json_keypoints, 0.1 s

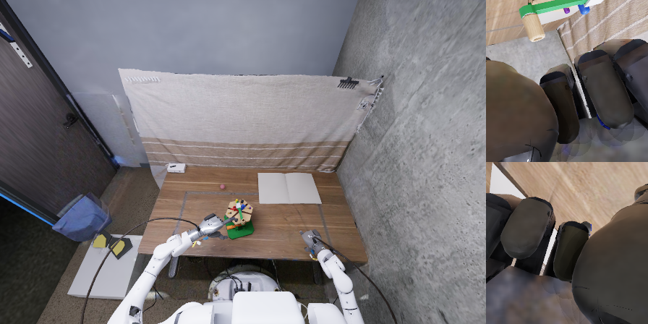R 376 -319 150, 15 -6 -99, -99 2 -15, 57, tips -19 -134 239, -18 -198 239, 4 -138 136, 28 -137 128, 36 -151 114. L 414 130 273, 25 -54 -81, 74 -43 52, 91, tips -68 119 222, -69 224 220, -24 140 124, -1 144 121, 16 150 113. Camera -42 73 1317, 67 -2 -74, -2 -100 1
{"right": {"points": [358.0, -312.1, 268.0, 413.8, -320.0, 155.4, 338.1, -318.4, 143.8], "thumb": [-18.5, -133.5, 238.9], "index": [-17.8, -198.5, 239.1], "middle": [3.7, -138.2, 136.1], "ring": [28.2, -136.9, 127.7], "little": [36.3, -150.8, 114.1]}, "left": {"points": [383.4, 194.1, 369.2, 455.2, 105.9, 301.5, 372.9, 153.9, 243.6], "thumb": [-67.6, 118.7, 221.8], "index": [-68.7, 223.7, 220.3], "middle": [-24.2, 140.1, 124.4], "ring": [-0.8, 144.2, 121.4], "little": [16.0, 150.4, 113.2]}}

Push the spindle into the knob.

{"right": {"points": [356.8, -338.5, 253.3, 408.6, -354.1, 139.3, 331.7, -345.4, 129.8], "thumb": [-18.4, -133.9, 238.9], "middle": [3.6, -138.3, 135.9], "ring": [28.3, -136.8, 127.9], "little": [36.3, -150.9, 114.0]}, "left": {"points": [383.2, 194.0, 369.1, 455.8, 105.3, 302.1, 371.7, 154.3, 242.9], "thumb": [-67.5, 119.2, 221.9], "index": [-68.4, 223.1, 220.5]}}
